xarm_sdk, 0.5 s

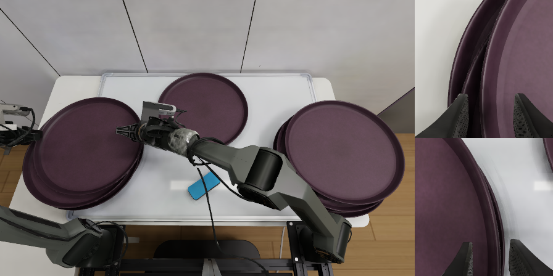R 320 202 114, 41 40 -82, 6 -91 -41, 25. L 321 550 120, 49 -13 -86, -12 -99 8, 30. Camera -1 -2 761, 42 -1 -91, -2 -100 0
right.set_servo_cartesian([320.1, 202.2, 114.2, -153.2, -23.2, -7.4])
right.set_gripper_position(208)
left.set_servo_cartesian([320.6, 550.1, 120.1, 175.0, -29.8, -4.5])
left.set_gripper_position(251)

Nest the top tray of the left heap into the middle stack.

right.set_servo_cartesian([322.9, 206.5, 95.4, -153.3, -23.3, -7.2])
right.set_gripper_position(212)
left.set_servo_cartesian([323.9, 548.5, 99.7, 175.5, -29.6, -4.2])
left.set_gripper_position(254)
